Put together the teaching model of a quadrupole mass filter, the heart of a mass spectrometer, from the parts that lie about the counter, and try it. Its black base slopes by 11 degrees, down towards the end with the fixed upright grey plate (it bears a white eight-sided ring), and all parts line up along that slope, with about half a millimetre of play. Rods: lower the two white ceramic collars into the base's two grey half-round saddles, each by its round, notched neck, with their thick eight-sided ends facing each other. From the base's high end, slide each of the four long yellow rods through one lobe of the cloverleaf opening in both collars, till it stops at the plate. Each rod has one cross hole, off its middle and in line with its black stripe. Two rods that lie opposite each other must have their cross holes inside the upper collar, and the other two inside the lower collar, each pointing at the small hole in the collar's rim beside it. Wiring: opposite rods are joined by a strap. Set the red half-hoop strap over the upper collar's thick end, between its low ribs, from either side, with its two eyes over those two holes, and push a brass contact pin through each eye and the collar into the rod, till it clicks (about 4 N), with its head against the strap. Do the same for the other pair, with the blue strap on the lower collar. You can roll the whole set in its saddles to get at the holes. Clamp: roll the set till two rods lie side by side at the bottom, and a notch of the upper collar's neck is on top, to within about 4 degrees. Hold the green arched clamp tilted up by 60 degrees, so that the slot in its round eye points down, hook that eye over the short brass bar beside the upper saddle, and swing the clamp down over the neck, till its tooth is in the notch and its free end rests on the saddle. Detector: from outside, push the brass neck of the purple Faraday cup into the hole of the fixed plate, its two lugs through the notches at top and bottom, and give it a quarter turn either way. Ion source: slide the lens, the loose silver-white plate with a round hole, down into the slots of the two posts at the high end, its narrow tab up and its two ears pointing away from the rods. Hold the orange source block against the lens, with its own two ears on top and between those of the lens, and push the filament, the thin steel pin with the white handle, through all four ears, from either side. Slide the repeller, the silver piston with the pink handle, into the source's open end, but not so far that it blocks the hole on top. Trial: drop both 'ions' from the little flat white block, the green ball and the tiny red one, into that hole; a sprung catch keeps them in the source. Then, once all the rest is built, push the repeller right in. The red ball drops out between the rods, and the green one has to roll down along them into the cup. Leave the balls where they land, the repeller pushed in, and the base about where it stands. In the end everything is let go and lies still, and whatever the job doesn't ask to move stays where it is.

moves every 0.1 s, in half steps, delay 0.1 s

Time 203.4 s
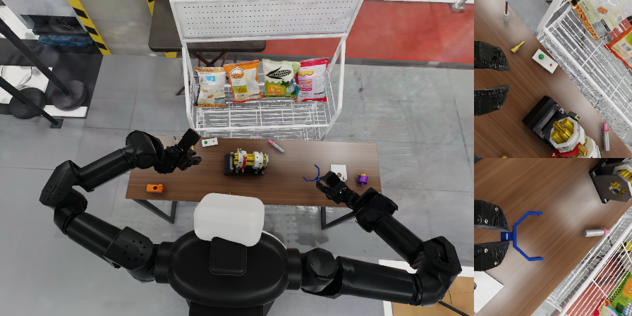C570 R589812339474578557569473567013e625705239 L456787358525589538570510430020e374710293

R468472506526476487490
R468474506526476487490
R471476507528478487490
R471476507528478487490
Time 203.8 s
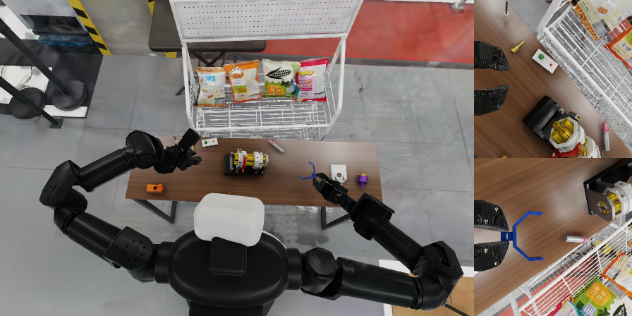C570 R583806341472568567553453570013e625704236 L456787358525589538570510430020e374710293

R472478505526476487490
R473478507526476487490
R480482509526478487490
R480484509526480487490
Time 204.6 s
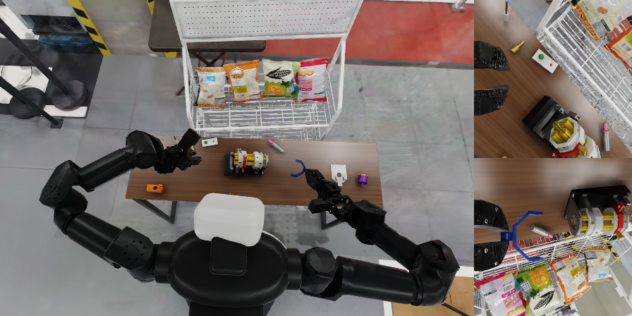C570 R572797344458545579517419556013e625705239 L456787358525589538570510430020e374710293

R482484511527478485490
R482486509527478485490
R480486509526478487490
R480486511526478487490
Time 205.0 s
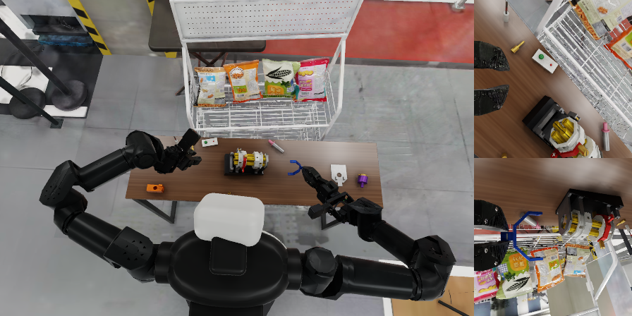C570 R567793346449534579500408540013e626707242 L456787358525589538570510430020e374710293

R482486511527478485490
R482484511527478485490
R483484513527478485490
R482482517529478484490
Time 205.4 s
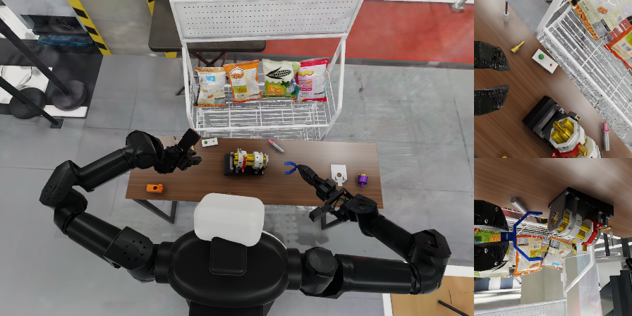C570 R562790347439525575485403521013e625708246 L456787358525589538570510430020e374710293

R491488515518488491490
R502494510505498497490
R505498505
R503496505
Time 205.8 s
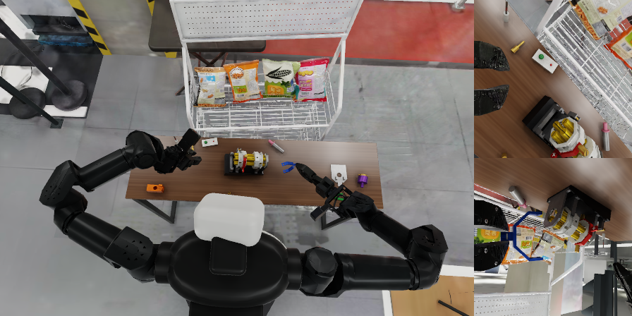C570 R561788348434522572479403510013e625709249 L456787358525589538570510430020e374710293

R501496506
R501496506
R501496506
R501496506
R501496506
R501498504
hold
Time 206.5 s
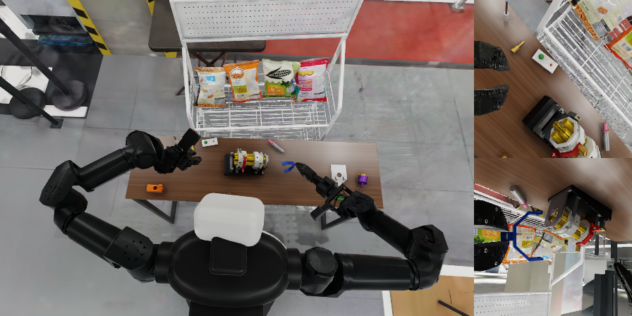C570 R561788349434521572479403509013e625709249 L456787358525589538570510430020e374710293

hold
R491494504513492495490
R481486507524482488490
R475486508525478485490
R478484512528478487490
R476484510528476487490
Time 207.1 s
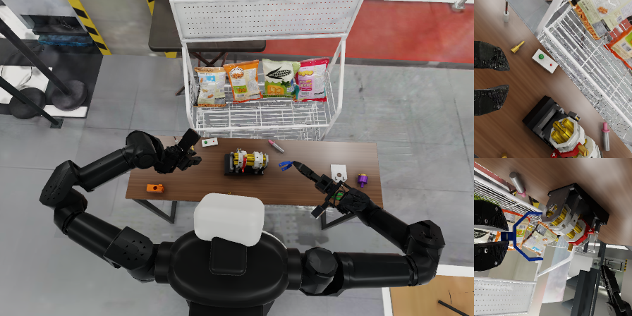C570 R557786350427516567471405491013e625711253 L456787358525589538570510430020e374710293

R478488510527478485490
R478486512529478484490
R476486510528478487490
R476486510528478487490
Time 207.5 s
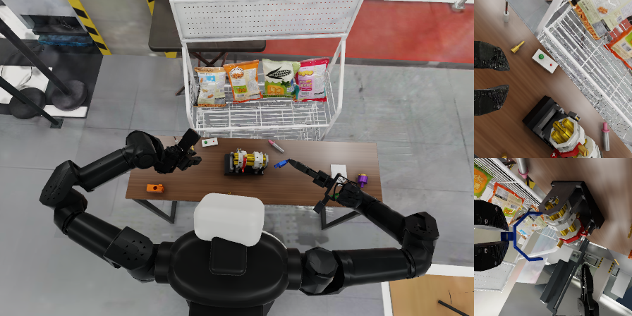C570 R551783352418512556465413467013e624712258 L456787358525589538570510430020e374710293

R476486510527478485490
R476486510527478485490
R476486510530476486490
R474488511530476486490
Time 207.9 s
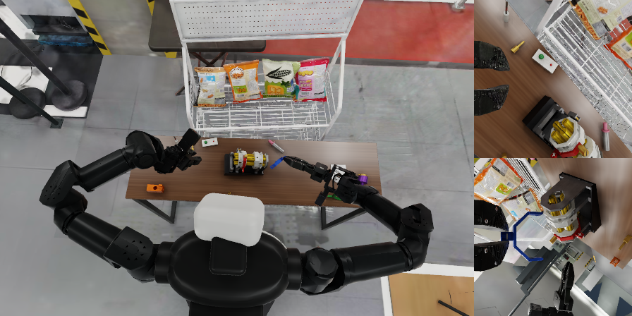C570 R546780353411511544464425444013e622713264 L456787358525589538570510430020e374710293

R474490513527478485490
R472488511527478485490
R472488511528478487490
R470490512528478487490
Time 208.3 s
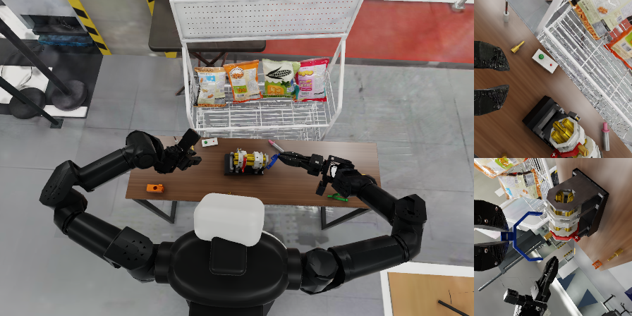C570 R540778355406513531468442425013e620714271 L456787358525589538570510430020e374710293

R470494512527478485490
R468494512529476484490
R469496514530476486490
R467500515528478487490
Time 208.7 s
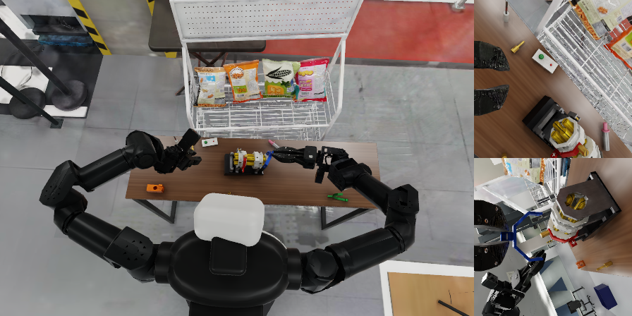C570 R533777357403518518477463410013e617715278 L456787358525589538570510430020e374710293

R466506513527478485490
R468514510525478485490
R473516509522482488490
R481518507516486492490
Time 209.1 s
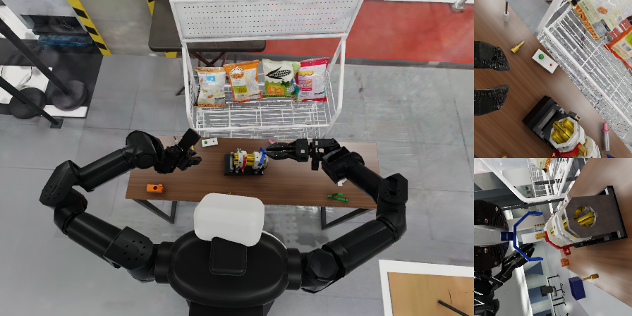C570 R526779360403525507489482402013e612716286 L456787358525589538570510430020e374710293

R488518503513490493490
R494522500511492493490
R498520499509494496490
R498520499507494496490
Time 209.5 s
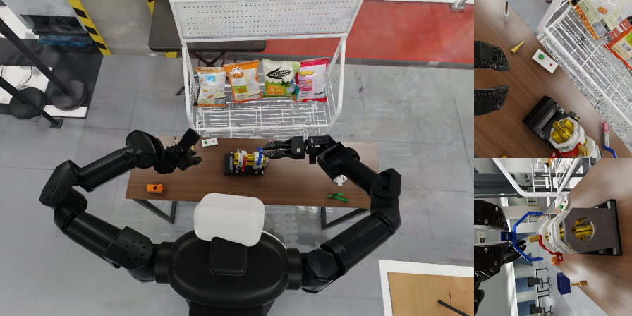C570 R524781361404529502495493400013e609718290 L456787358525589538570510430020e374710293

R495520497505492495490e485502516
R495520497505492495490
R498514499505494497490
R502508500
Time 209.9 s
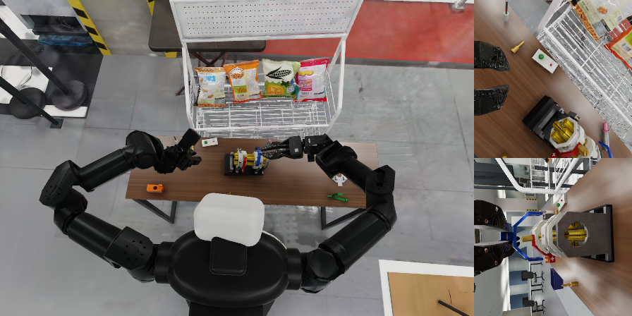C570 R523784361405532499500498400013e606719293 L456787358525589538570510430020e374710293

R501506496
R501506496
R501504496
R501504496
R501504496
R501504496
R501504496
R499504496
R500504498
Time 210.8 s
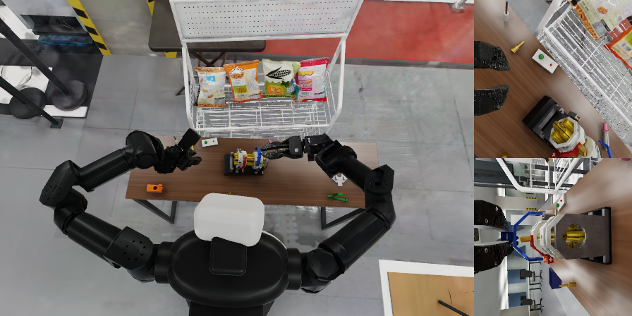C570 R523785361405532499501498400013e606719293 L456787358525589538570510430020e374710293

hold
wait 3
R500506498501500498490
R500512498
R500510498502502500490
